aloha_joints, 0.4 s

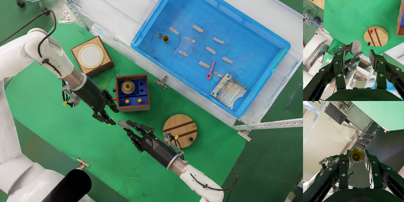R joints 90 -34 -68 71 -29 -75 141, 348 -7 327, 3 96 -28, -80 -15 -59, 29. L joints -146 52 99 -66 39 92 115, 343 52 374, -7 -59 -80, 83 41 -38, 50. Camera 329 -141 1539, 13 10 -99, 60 -80 0
[-2.543, 0.915, 1.720, -1.143, 0.682, 1.602, 2.016, 0.54, 1.564, -0.601, -1.182, 1.242, -0.509, -1.310, 2.458, 0.31]

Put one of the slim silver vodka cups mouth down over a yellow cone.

[-2.514, 0.911, 1.734, -1.230, 0.692, 1.512, 1.992, 0.53, 1.562, -0.600, -1.182, 1.243, -0.508, -1.308, 2.459, 0.17]
